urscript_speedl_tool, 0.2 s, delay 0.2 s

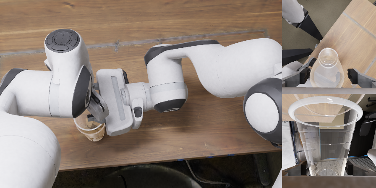R -147 910 400, -96 -17 -22, 22 0 -97, 70. L -160 874 400, -1 100 -1, -68 0 74, 78. Camera 1145, 0 90 43, 100 0 0

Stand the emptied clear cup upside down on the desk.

speedl(in_tool([0.000, 0.000, 0.000, 0.00, 0.00, 0.00]), a=5) # right
rq_move(28) # right
speedl(in_tool([0.000, -0.001, 0.002, 0.00, 0.00, 0.00]), a=5) # left
rq_move(0) # left
